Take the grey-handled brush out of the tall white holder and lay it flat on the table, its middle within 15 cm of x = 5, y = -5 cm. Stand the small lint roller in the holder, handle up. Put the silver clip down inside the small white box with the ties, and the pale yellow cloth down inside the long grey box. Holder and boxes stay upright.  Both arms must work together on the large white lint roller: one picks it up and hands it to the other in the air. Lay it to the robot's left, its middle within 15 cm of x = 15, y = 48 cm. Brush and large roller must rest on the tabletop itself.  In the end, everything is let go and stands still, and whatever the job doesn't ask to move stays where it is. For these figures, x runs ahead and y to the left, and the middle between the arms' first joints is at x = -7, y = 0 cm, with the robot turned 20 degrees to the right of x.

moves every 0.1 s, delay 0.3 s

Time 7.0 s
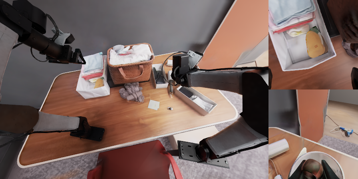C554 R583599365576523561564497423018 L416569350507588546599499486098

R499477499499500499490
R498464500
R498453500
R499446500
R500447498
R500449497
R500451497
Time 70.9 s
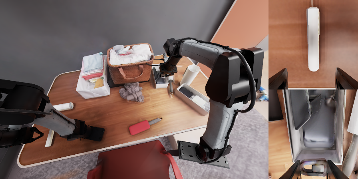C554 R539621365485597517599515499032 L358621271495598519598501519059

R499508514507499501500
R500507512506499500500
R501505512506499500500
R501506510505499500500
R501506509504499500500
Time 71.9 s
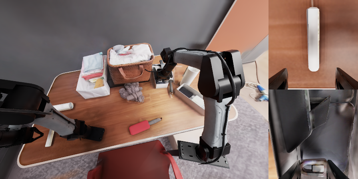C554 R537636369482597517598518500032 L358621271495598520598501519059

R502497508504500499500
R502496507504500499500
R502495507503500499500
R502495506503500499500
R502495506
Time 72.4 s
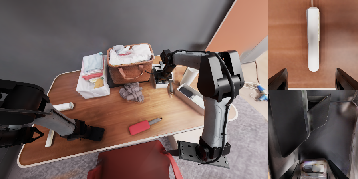C554 R537638369482597517598518501032 L358621271495598520598501519059

R502495506
R502495505
R502495504
R502495504
R501496503
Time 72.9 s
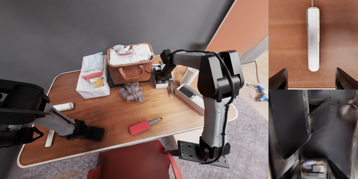C554 R537638369482597518598519501032 L358621271495598520598501519059

R500496502
R499498501
R499498501
hold
hold
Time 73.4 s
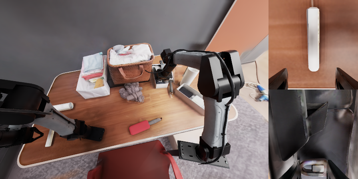C554 R537637370482596520598518501032 L358621271495598520598501519059

hold
hold
R500500499500500500514
R500500499500500500514
R500500499500500500508
hold
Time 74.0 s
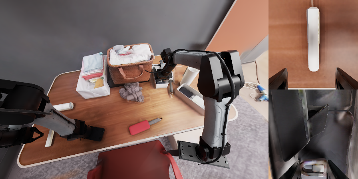C554 R537637371482596520598518501032 L358621271495598520598501519059

hold
hold
R500482498
R501465498
R509450492501501496500
R517441486503502492500
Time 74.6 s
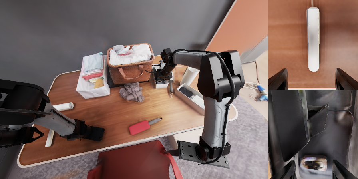C554 R537637371482596520598518501045 L358621271495598520598501519059

R525451471503504486500
R528465463503505483500
R526483464502505483500
R520497460501505482495
R515502461502506481495
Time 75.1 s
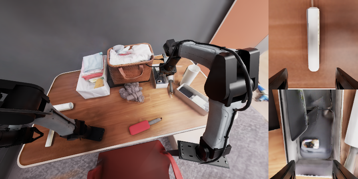C554 R542621368490596524599511500045 L358621271495598520598501519059

R511501465503506483500
R508499473505507484500
R507499480506507485500
R506502482506507486500
R505502484505506487500
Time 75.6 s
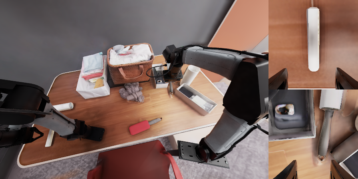C554 R548620352510597523599490497041 L358621271495598520598501519059

R503502490505506488500
R501501496504506489500
R499502498503506490500
R499505498502505490500
R498508498501505490500
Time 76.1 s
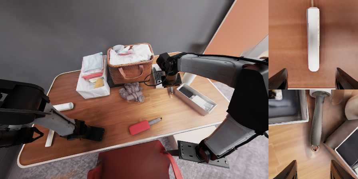C554 R549622345528592527596473493041 L358621271495598520598501519059

R498508498500505490500
R499506498500504491500
R502503499500503493500
R503501498500503495500
R504501498499502496500
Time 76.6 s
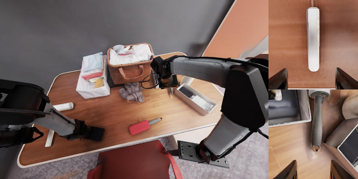C554 R546623344536589528593465489041 L358621271495598520598501519059

R503501499499502496500
R502502498499502497500
R502502498499501497500
R501502498
hold
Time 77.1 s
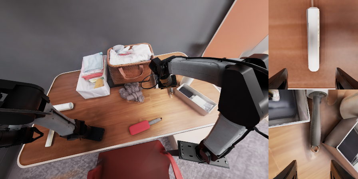C554 R547623345540587528592463487041 L358621271495598520598501519059

hold
hold
hold
hold
R506512504500500500491
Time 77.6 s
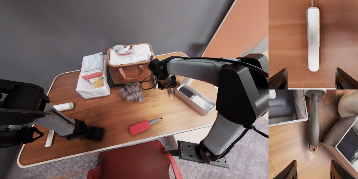C554 R547624344542587527591460487041 L358621271495598520598501519059

R512525508500500500491
R517535511
R517531508
R514526510
R510520510
R510520509
R512520506
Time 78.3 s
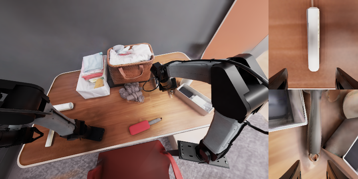C554 R551632346543587525590459486032 L358621271495598520598501519059

R511518505
R509515504
R508514503
R508514502
R508514502
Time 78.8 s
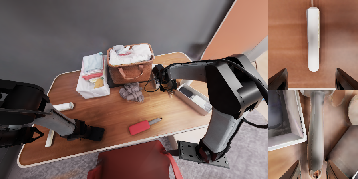C554 R553638349543586527591460486032 L358621271495598520598501519059

R508514501
R507511500
R506509499
R505507498
R505507497
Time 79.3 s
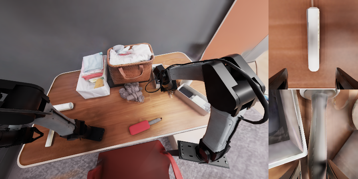C554 R555641350542586528591460486032 L358621271495598520598501519059

R505507497
R505507497
R504506498
R502504499
R500502499
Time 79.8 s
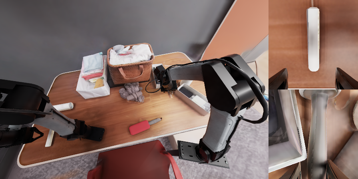C554 R555642350543586528591460486032 L358621271495598520598501519059

hold
hold
R499501499500500501468
R499501499500500501468
R499500500500500501478
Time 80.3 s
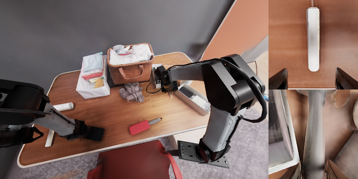C554 R557643350543586527590459487032 L358621271495598520598501519059

R499499500500500501478
R499499499500500501478
R500484498500500503490
R500468496499500506490
R498451498500501510490
R496437503502503513490
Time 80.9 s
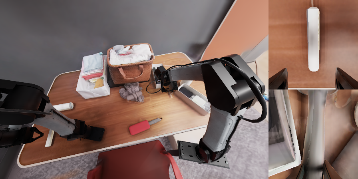C554 R556643350542587527591460487023 L358621271495598520598501519059

R492437511505507517490
R490445513506510519490
R489456510504513521490
R488462507503515522490
R487460508503516523490
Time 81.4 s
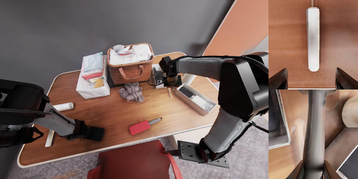C554 R555629351529593524595474484023 L358621271495598520598501519059

R487458510504517523490
R487455510505517523490
R487455509505517523490
R488454507504517523490
R488451507504517524490
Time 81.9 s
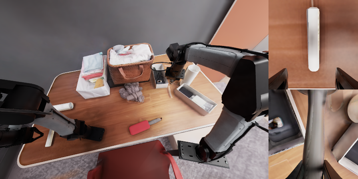C554 R552618354507597521594500467023 L358621271495598520598501519059

R490448506505517524490
R490447505504516524490
R491446504504516524490
R492442504505516524490
R493441503505516524490
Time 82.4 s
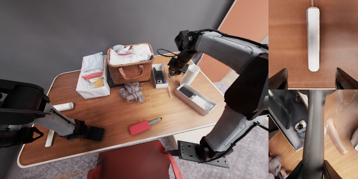C554 R549607357484596523581525447023 L358621271495598520598501519059

R494439501505515524490
R496437500505515524490
R497436498505515524490
R499437497504515524490
R500438496503515525490
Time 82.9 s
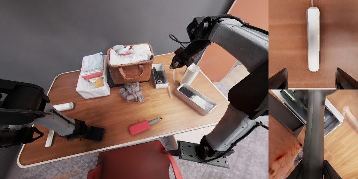C554 R548595359466590527561543433023 L358621271495598520598501519059

R501438495503514525490
R502438494503514525490
R504438492502513525490
R506439491502513525490
R509441490501513524490
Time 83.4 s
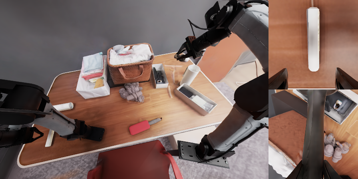C554 R550579360448578535531555422023 L358621271495598520598501519059

R510444489500513524490
R511445488500512524490
R512446487500512524490
R514449487499512524490
R516451487499512524490
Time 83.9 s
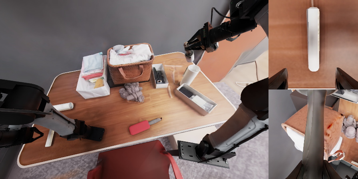C554 R557564360435562544494554416023 L358621271495598520598501519059

R518454487498511523490
R519456486498511523490
R520460487497510523490
R519466488496509523490
R510471489499506517490
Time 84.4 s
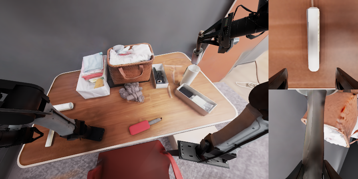C554 R568554358430547554463541416022 L358621271495598520598501519059

R503483494499502512490
R498493498500500509490
R497497500500499507490
R497500501500499506490
R498495500502499504490
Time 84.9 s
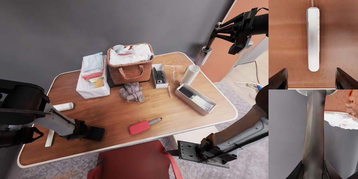C554 R577548357429537560445524420022 L358621271495598520598501519059

R499495501503499503490
R500496501503499503490
R500497501502499503490
R500497501502499503490
R499495501502499503490
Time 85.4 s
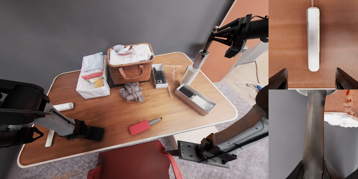C554 R577552357427536559444518419022 L358621271495598520598501519059

R499495501502499503490
R498494501502499502490
R499494501502499502490
R499494501503499502490
R498494501503499502490
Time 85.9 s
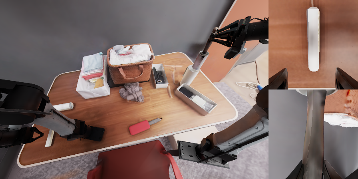C554 R578553358427535558443516419022 L358621271495598520598501519059

R498494501502499502490
R498495500
R499496499
R499496500
R499497500
R500498500
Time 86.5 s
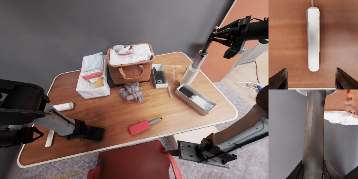C554 R578553358426533558443516419022 L358621271495598520598501519059

hold
hold
hold
hold
R502512502501500499490
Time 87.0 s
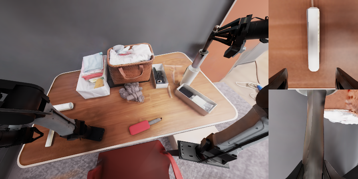C554 R577552358426532559444517419022 L358621271495598520598501519059

R504522504503500498490
R505533505501500499490
R504531503502500498490
R504524503504500498490
R505523504503500498490
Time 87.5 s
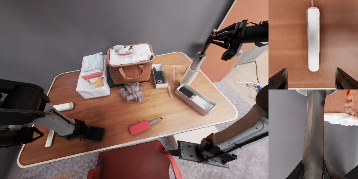C554 R578558359425533557443513419022 L358621271495598520598501519059

R505523504502500499490
R506525506501500500490
R506532506499500501490
R506537507497500502490
R506540507496500503490
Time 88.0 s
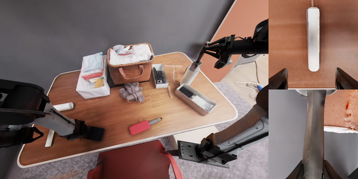C554 R580570361425533557443510418022 L358621271495598520598501519059

R506539506497500502490
R504537505498500502490
R503532503
R502526502
R502517501
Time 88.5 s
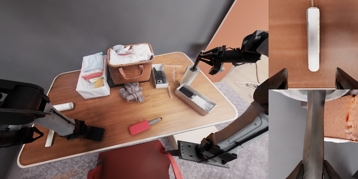C554 R581583363424534555442503418022 L358621271495598520598501519059

R502514501
R501514500500500501490
R501516499
R500517499
R501516499
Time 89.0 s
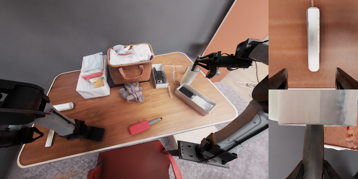C554 R582591364423534555442502418022 L358621271495598520598501519059

R500515499
R500515499
R500512498
R500510498
R500507498
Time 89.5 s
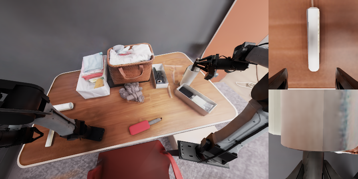C554 R582595365423533555442502418022 L358621271495598520598501519059

R500506497
R499506497
R499507497
R499506498
R500503499
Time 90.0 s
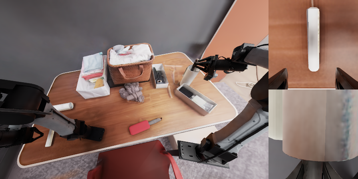C554 R583597365423533555442502418022 L358621271495598520598501519059

hold
hold
R500500500500499500539
R500500500500499500539
R500500500500500500530
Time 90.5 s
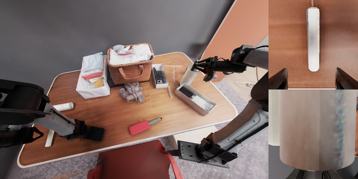C554 R582598364423533555442501418022 L358621271495598520598501519059

hold
hold
hold
hold
R513491499500504499500
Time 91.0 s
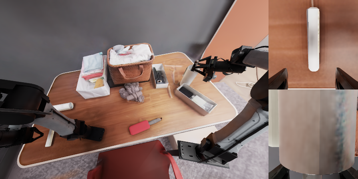C554 R582598364422532554443501418060 L358621271495598520598501519059

R526483497500507499500
R540474493500510499500
R545468489500512499500
R528477490498508500500
R509487492498503500500
R496493495
R492494497
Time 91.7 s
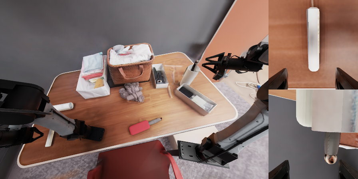C554 R594593364429532562435503424060 L358621271495598520598501519059

R493494498
R494494499
R495494500
R496494500
R498495499
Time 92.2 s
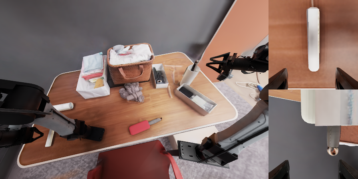C554 R599591362431532564432499427060 L358621271495598520598501519059

R500497499
hold
R501502500
R501502500
R501502501
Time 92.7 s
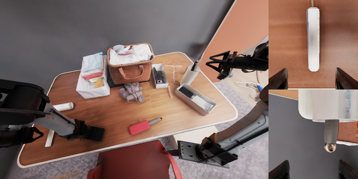C554 R597589362430533564433501426060 L358621271495598520598501519059

hold
hold
hold
hold
hold
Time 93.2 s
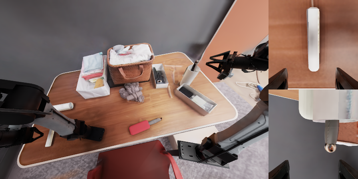C554 R597589362431533564433502426060 L358621271495598520598501519059

hold
hold
hold
hold
hold
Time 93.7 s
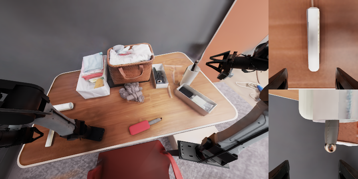C554 R597589362431533564433502426060 L358621271495598520598501519059

hold
hold
hold
hold
hold
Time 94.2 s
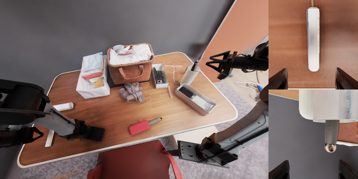C554 R597589362431533564433502426060 L358621271495598520598501519059

done
